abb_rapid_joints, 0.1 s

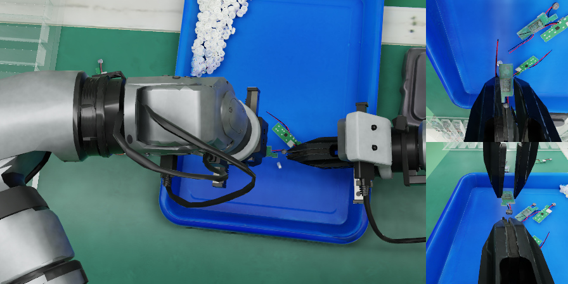R joints -55 -22 49 41 32 -14 75, 249 45 66, -33 89 -33, 94 34 -2, 0. L joints -90 65 -78 -25 105 -69 18, 235 91 71, 6 -25 -97, 96 28 -1, 12. Camera 143 50 711, 13 14 -98, 36 -93 -8
T_ROB_R: MoveAbsJ [-55.1,-21.9,48.7,41.4,32.1,-14.4,75.3], vmax, fine, tool0;
T_ROB_R: g_MoveTo 0.0;
T_ROB_L: MoveAbsJ [-89.5,65.1,-78.0,-25.0,105.5,-68.6,18.1], vmax, fine, tool0;
T_ROB_L: g_MoveTo 11.7;

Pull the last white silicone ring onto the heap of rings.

T_ROB_R: MoveAbsJ [-55.1,-21.9,48.7,41.4,32.1,-14.5,75.2], vmax, fine, tool0;
T_ROB_L: MoveAbsJ [-89.1,67.4,-78.3,-26.4,106.2,-67.9,18.9], vmax, fine, tool0;
T_ROB_L: g_MoveTo 0.0;
